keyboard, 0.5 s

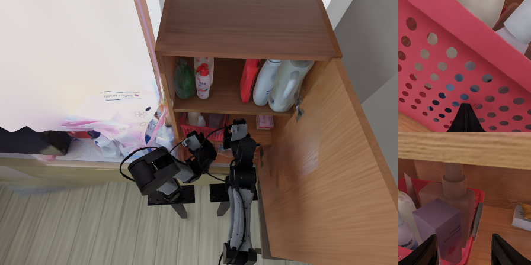R 121 763 425, -16 21 96, 99 -2 16, 45. L -1 890 446, 0 25 97, 82 -56 14, 0. Camera 972, -1 89 46, 100 1 0

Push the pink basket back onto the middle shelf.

L> a8 f1 s6 q2
